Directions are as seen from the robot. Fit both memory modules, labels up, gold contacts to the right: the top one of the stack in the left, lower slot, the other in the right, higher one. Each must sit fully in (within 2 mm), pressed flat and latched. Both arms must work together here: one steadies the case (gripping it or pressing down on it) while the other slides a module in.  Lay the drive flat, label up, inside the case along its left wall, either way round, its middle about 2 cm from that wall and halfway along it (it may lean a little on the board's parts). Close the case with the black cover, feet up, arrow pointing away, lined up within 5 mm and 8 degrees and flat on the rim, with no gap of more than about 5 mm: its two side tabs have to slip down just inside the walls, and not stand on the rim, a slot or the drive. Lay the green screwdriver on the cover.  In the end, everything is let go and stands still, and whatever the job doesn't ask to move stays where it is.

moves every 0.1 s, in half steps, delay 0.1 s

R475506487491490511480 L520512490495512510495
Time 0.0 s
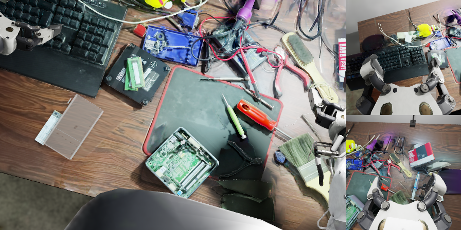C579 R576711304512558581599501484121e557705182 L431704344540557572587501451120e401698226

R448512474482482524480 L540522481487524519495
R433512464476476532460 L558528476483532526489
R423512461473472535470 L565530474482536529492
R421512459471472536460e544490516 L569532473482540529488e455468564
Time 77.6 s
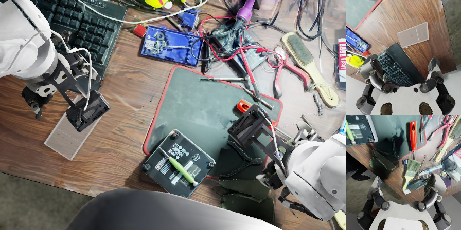C579 R547717275497597523570486570120e611639215 L445718304512599488423502436119e381612276

hold
hold
hold
hold
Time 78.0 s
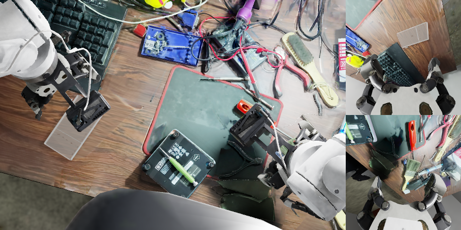C579 R548717275497597523571486569120e611639215 L445718304512599488423502436119e381612276

hold
hold
hold
hold
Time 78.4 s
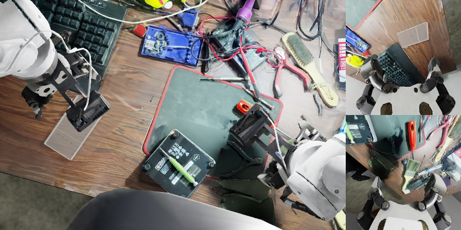C579 R548717275497597523571486569120e611639215 L445718304512599488423502436119e381612276

hold
hold
hold
hold
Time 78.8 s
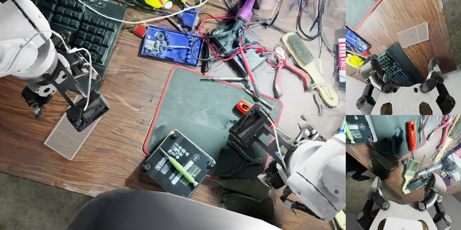C579 R547717275497597523571486569120e611639215 L445718304512599488423502436119e381612276

done
